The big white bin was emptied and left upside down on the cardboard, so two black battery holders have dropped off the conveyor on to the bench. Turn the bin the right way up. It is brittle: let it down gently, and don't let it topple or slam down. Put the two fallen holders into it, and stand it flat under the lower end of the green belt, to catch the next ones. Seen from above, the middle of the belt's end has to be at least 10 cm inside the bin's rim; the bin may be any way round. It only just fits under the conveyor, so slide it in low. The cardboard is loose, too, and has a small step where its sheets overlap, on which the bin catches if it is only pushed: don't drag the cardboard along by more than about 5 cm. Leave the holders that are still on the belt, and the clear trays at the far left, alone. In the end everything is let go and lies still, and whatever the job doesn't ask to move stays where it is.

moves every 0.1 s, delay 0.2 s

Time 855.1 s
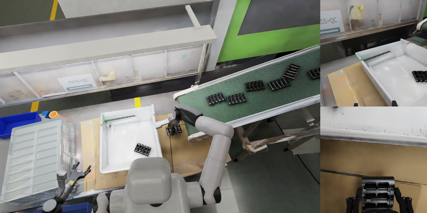C557 R518815398484599503476493597065e578712344 L386782326526536590596504471070e422751205

R494485500
R494485500500500501490
R493485500500501502490
R493484501
R494484501
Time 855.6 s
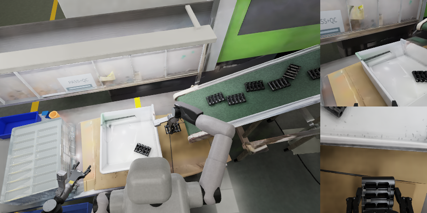C557 R516808398483598503478493597065e578708343 L386782326526536590596504471070e422751205

R493484501500501501490
R492485500
R493486499500500502490
R493486499
R494485500500501501490
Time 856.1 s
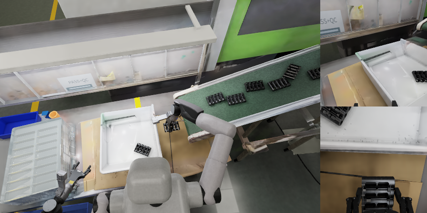C557 R513801398481598503480493598065e578705343 L386782326526536590596504471070e422751205

R493484501
R492484501500501501490
R494488500
R497493500
R498498500
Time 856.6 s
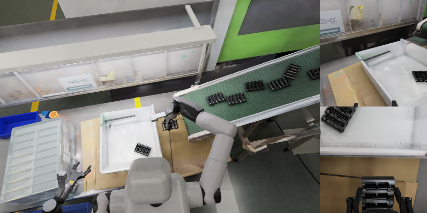C557 R510794398479598504482493598065e578703342 L386782326526536590596504471070e422751205

R498499499
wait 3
R491498503501500501490e495502502
R472495511503503501490e483506508
R446492518505507502490e466514514
R422491516504509503490e450521517
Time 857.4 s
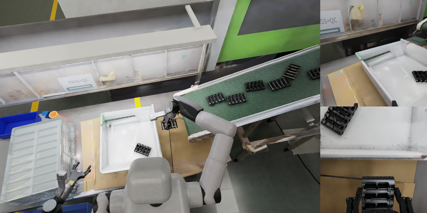C557 R508793399479598505483491598065e575704343 L386782326526536590596504471070e422751205

R409492506502510505490e441527515
R407495494499512507490e440530510
R416499483495512507490e444529504
R435502478493510505490e454525500
R459503483495506503490e470516498
